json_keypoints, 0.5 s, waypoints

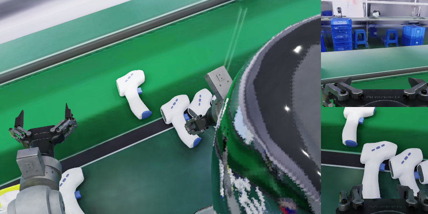R 418 -140 82, 45 11 -89, 22 -98 -1, 62. L 543 206 152, 96 -16 -24, -16 -99 2, 102. Camera -45 121 971, 51 -18 -84, -33 -94 0
{"right": {"points": [364.3, -152.9, 189.0, 408.9, -100.0, 82.7, 427.1, -180.4, 82.2]}, "left": {"points": [427.8, 225.7, 180.7, 532.8, 146.0, 153.1, 552.5, 266.2, 150.1]}}

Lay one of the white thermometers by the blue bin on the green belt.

{"right": {"points": [377.7, -136.2, 185.1, 418.3, -85.1, 76.3, 435.9, -165.4, 76.2]}}
